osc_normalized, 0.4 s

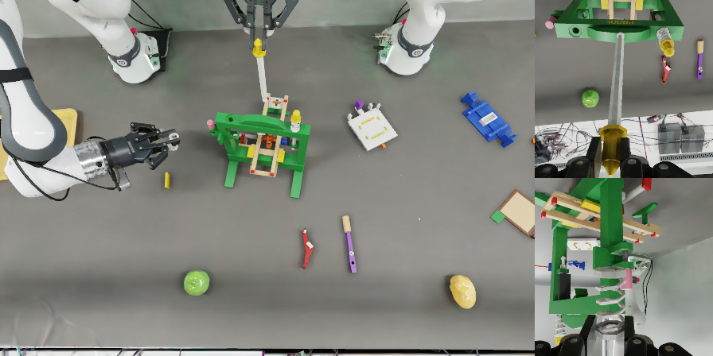R 455 -239 310, -48 79 -37, -87 -50 5, 23. L 398 5 581, 50 -9 -86, 13 99 -3, 16. Camera 827 39 1061, -32 -4 -95, 0 100 -4

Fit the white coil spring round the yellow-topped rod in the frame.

[-0.092, 0.249, 0.133, 0.145, 0.062, 0.033, 1.00, 0.000, 0.000, 0.000, 0.000, 0.000, 0.000, 1.00]
